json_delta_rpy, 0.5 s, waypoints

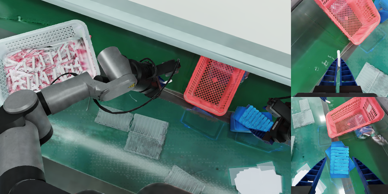R 480 -226 96, 16 57 -81, 96 -27 0, 85. L 491 120 74, 35 -39 -86, -76 -65 -2, 7. Camera 109 32 1129, 28 11 -95, 36 -93 0

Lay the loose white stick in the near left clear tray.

{"right": {"position": {"x": 0.0, "y": 0.1, "z": 0.0}, "rotation": {"roll": 0.0, "pitch": -0.1, "yaw": 0.1}, "grip": 0.84}, "left": {"position": {"x": -13.9, "y": -3.4, "z": 11.0}, "rotation": {"roll": -0.2, "pitch": -0.6, "yaw": -6.0}, "grip": 0.02}}
